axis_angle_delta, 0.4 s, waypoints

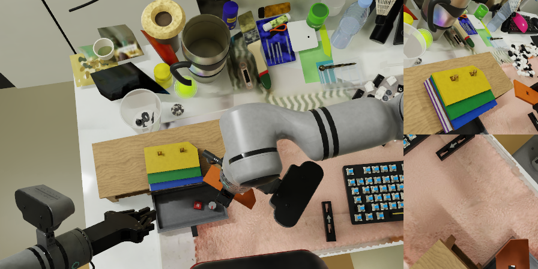R 246 -36 179, 3 0 -100, -77 63 -2, 34. L 213 121 195, 31 -70 -64, -47 -70 54, 11. Camera 126 36 989, 27 -4 -96, -14 -99 0

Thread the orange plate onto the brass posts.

right position: 6.4 7.8 1.7; rotation: -0.03 -0.02 1.00 31.1; gripper: 0.0
left rotation: -0.73 -0.02 -0.68 0.1; gripper: 1.0
